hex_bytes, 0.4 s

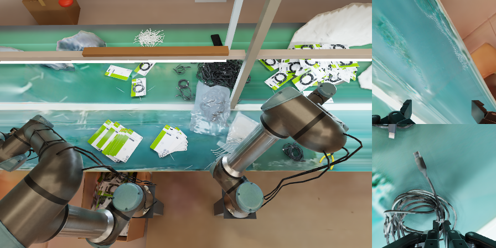R 669 1031 575, 8 99 9, -76 0 66, 10. L -850 847 341, -41 86 29, -58 0 -81, 88. Camera 1089, -1 89 46, 100 1 0

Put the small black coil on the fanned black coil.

8027FF8007FF7F77FB8CC800800800800800800002
